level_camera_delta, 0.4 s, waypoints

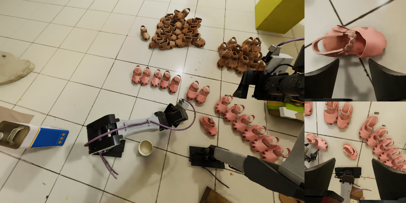R 382 414 177, 7 89 46, 99 -2 -11, 87. L 111 690 147, 41 78 47, 74 1 -67, 68. Camera 728, -4 94 34, 100 4 0

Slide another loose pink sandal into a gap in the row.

R500500500500500500500 L510504535499536500501
